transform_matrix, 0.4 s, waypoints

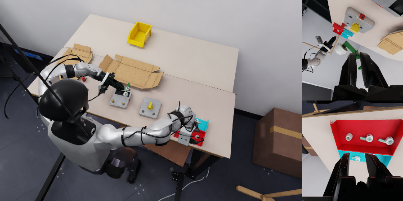R 246 -410 80, 24 -25 -94, 7 97 -24, 28. L 299 -18 135, 7 -87 -50, 86 30 -41, 8. Camera -145 -360 937, 46 19 -86, 38 -92 0
right matrix: -0.968 0.074 0.242 0.246 0.012 0.969 -0.246 -0.410 -0.252 -0.236 -0.939 0.080; gripper: 0.028
left matrix: -0.501 0.863 0.067 0.299 0.401 0.299 -0.866 -0.018 -0.767 -0.407 -0.496 0.135; gripper: 0.008

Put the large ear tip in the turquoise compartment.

right matrix: -0.905 0.383 0.184 0.253 0.380 0.924 -0.051 -0.234 -0.190 0.024 -0.982 0.123; gripper: 0.034
left matrix: -0.501 0.863 0.066 0.299 0.401 0.299 -0.866 -0.018 -0.767 -0.408 -0.496 0.135; gripper: 0.000
